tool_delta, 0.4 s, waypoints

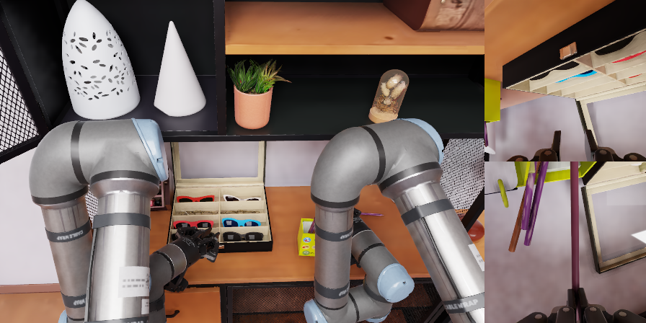R 261 722 685, -30 10 95, -93 -26 -27, 6. L -71 790 606, 48 42 77, -82 -10 56, 26. Camera 947, 1 65 76, 100 -2 0

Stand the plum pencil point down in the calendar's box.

R525500499500500500520 L500500500500500500501
